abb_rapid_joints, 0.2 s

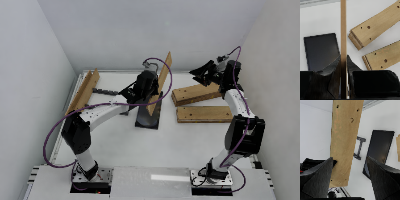R joints -10 95 75 1 -50 49, 455 -222 308, 71 67 -21, 16 -45 -88, 60. L joints -44 99 84 -7 -18 -18, 407 -24 273, 84 -39 -37, -35 -92 18, 8. Camera -178 -6 972, 57 2 -82, 2 -100 -1
T_ROB_R: MoveAbsJ [-9.9,94.5,74.9,0.7,-50.0,49.0], vmax, fine, tool0;
T_ROB_R: g_MoveTo 60.1;
T_ROB_L: MoveAbsJ [-44.2,99.2,83.6,-7.3,-17.6,-17.8], vmax, fine, tool0;
T_ROB_L: g_MoveTo 8.2;

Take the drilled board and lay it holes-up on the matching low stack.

T_ROB_R: MoveAbsJ [-8.5,91.4,69.2,8.7,-52.5,59.7], vmax, fine, tool0;
T_ROB_R: g_MoveTo 59.6;
T_ROB_L: MoveAbsJ [-37.3,97.9,82.9,-2.7,3.0,-33.9], vmax, fine, tool0;
T_ROB_L: g_MoveTo 0.0;
